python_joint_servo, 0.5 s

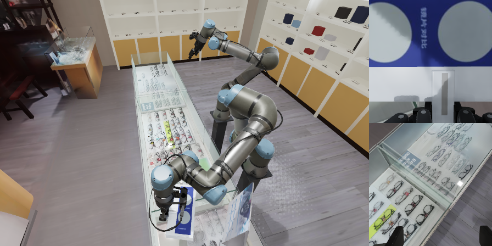R joints -125 -55 -111 -78 84 14, 186 -611 412, 30 -37 -88, -77 -63 0, 88. L joints -60 -112 -84 -73 89 -130, 619 481 178, 0 0 -100, 34 94 0, 24. Camera 623 820 1023, -18 -71 -67, -97 25 0
right.servo_j([-2.183, -0.954, -1.940, -1.363, 1.462, 0.243])
right.gripper.move(0.088)
left.servo_j([-1.050, -1.957, -1.475, -1.278, 1.547, -2.271])
left.gripper.move(0.024)

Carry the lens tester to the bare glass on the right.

left.servo_j([-1.232, -1.841, -1.570, -1.294, 1.545, -2.497])
left.gripper.move(0.000)
